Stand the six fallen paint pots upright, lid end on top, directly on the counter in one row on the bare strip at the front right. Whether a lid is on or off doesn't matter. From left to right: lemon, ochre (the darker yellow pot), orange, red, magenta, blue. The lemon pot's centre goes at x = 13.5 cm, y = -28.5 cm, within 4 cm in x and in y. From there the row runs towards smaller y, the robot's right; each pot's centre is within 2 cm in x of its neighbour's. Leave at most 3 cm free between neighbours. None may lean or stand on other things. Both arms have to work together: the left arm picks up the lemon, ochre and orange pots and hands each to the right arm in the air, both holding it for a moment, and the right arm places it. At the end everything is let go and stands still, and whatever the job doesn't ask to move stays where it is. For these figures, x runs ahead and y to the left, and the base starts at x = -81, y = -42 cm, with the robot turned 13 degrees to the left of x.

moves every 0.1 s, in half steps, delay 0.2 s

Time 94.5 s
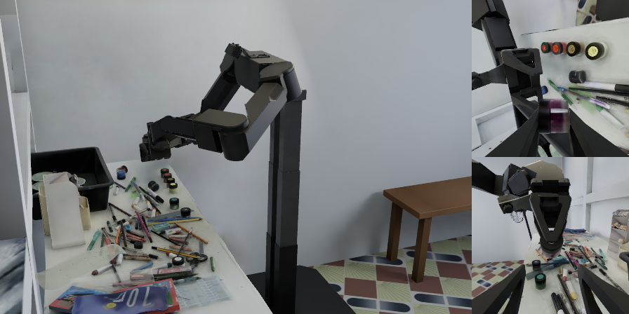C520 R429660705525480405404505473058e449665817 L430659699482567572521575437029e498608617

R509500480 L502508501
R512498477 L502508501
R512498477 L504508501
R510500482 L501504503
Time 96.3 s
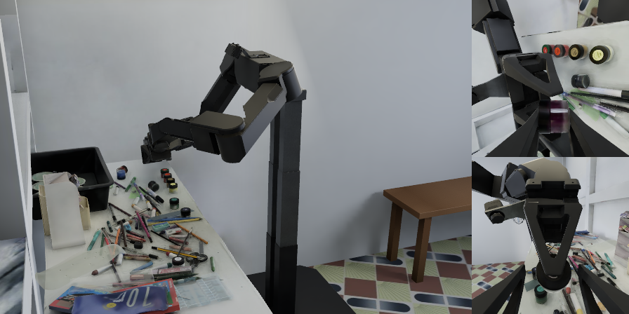C520 R431659698526480406404505472058e449666811 L430660700483566573522575437029e496609618

R500500500500500500463
R500500500500500500463
R500500500500500500475
R502500501500500500490
R502500501500500500490
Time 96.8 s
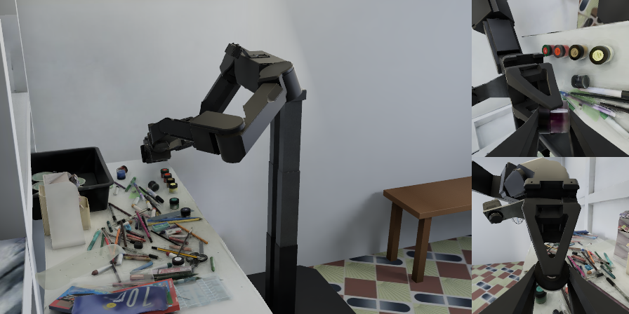C520 R431659698526480405404505473032e449666811 L430660700483566573522575437029e496609618

R502500501500500500490
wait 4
L500500500499500502528
L500500500499500502528
L504500501500500500521
hold
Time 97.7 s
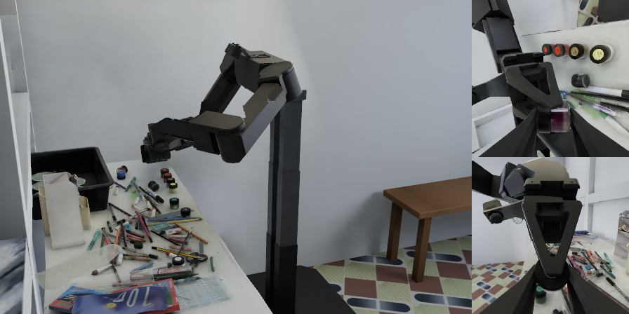C520 R431659698525480405404505473032e449666811 L430660700482566573522575437043e496609618

hold
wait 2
R495510521 L489494501
R489520543 L476490502
R485532567508508507490 L462498519506492500500
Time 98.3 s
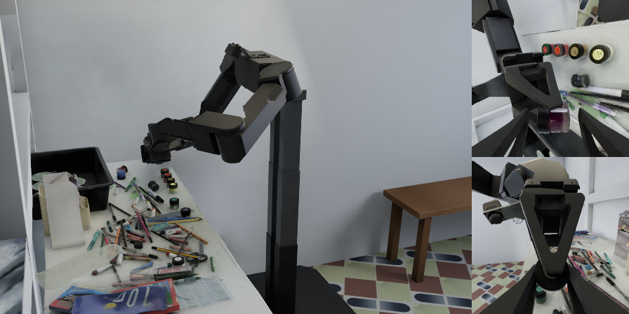C520 R431659698526479406404505472032e449666812 L430660700482566573522575437055e496610618

R477540583514520513490 L452508528513480498500
R488524572511516512490 L464510525513482498500
R501508564510516514490 L476518521515478494500
R498504567515524518490 L472510520519470494500
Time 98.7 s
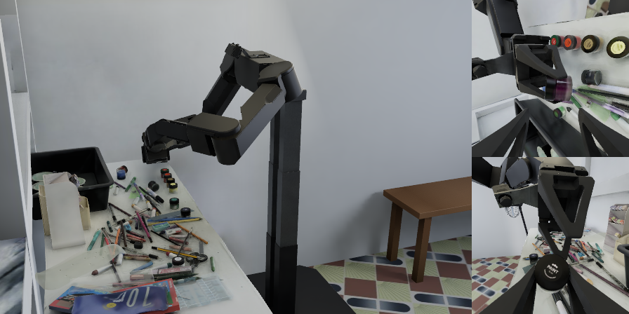C520 R429665709521485403402502479032e453666821 L425661704477563575526578443055e493613620

R505508584522526516490 L471508522521470494500
R504514588525526513490 L474512521522470493500
R505498553512514508490 L481506512514480496500
R508496551513512506490 L481506512513480494500
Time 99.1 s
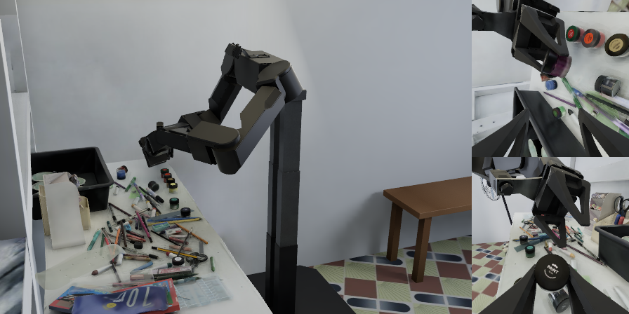C520 R427669721504500400400495496032e461665835 L420664709465554577540583460055e493621623

R499506563522522503490 L474504514516472491500
R504510582528524499490 L473510523520470490500
R506510580528522497490 L477516524521470488500
R504504569525522496490 L473514522520470486500
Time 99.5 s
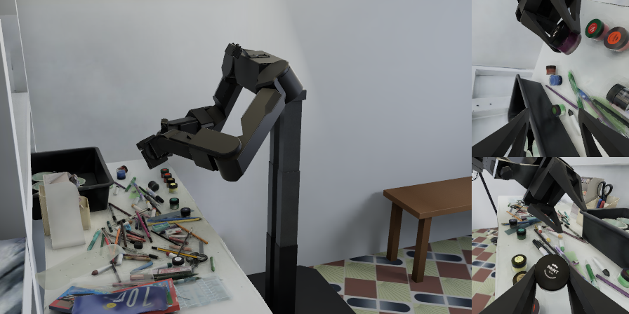C520 R427672732490514401401492509032e469662845 L417665712454548575550583477055e494629625

R504504567524522491490 L471508522520470486500
R506516557525520488490 L470506519520468486500
R504518550523518489490 L474510519519470483500
R503530539519516488490 L476514521517472481500
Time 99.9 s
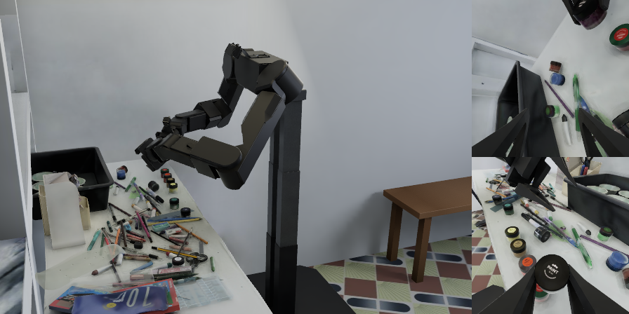C520 R426676746476535409403495524032e476656855 L413668716443544570561579500055e495638630

R505542535517514487490 L472510520519470481500
R500552523511508491490 L472508520519470481500e498550542
R499558516506504496490 L476514519518472479500
R494562513 L474512521518472479500
